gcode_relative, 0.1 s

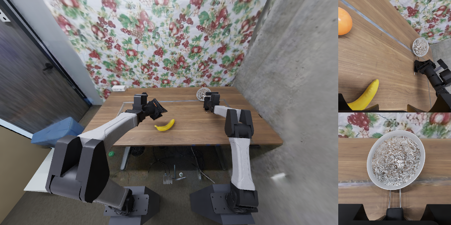R 675 -310 19, 90 -6 -43, -5 -100 2, 27. L 436 78 173, 70 -50 -51, 5 -67 74, 50. Camera 5 41 634, 69 0 -73, -2 -100 -2

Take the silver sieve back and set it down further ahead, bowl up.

T1 G91 G1 X0.4 Y-0.1 Z0.5 A0.3 B0.1 C0.3 S62.5
T2 G91 G1 X0.0 Y0.0 Z0.0 A0.0 B0.0 C0.0 S49.4
